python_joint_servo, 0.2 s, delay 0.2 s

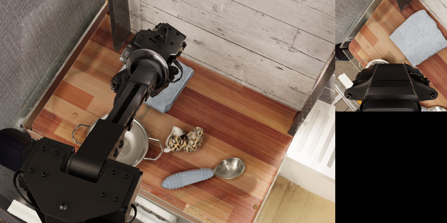R joints 9 15 14 21 67 -47, 311 86 93, -14 27 -95, 69 -66 -29, 43. Camera 26 -118 864, 33 18 -93, 47 -88 0
arm.servo_j([0.159, 0.259, 0.250, 0.369, 1.177, -0.813])
arm.gripper.move(0.043)

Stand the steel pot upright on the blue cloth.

arm.servo_j([0.140, 0.349, 0.202, 0.332, 1.282, -1.017])
arm.gripper.move(0.039)
